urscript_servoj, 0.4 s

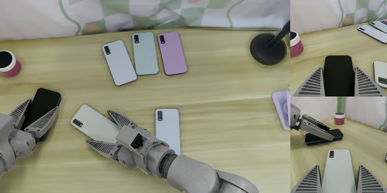R joints -68 -40 -42 -133 31 -47 0, 411 114 24, 46 70 -55, 83 -56 0, 91. L joints 108 37 -20 -135 -40 46 -4, 471 284 28, 76 -23 -60, -29 -96 0, 71. Camera 255 13 773, 31 -3 -95, -2 -100 3
servoj([-1.1805, -0.7014, -0.7249, -2.3248, 0.5496, -0.8152, 0.0033]) # right
rq_move(62) # right
servoj([1.8873, 0.6431, -0.3491, -2.3622, -0.6899, 0.7970, -0.0654]) # left
rq_move(104) # left

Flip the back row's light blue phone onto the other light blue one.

servoj([-1.1866, -0.7041, -0.7349, -2.3052, 0.5398, -0.7922, 0.0087]) # right
rq_move(60) # right
rq_move(142) # left
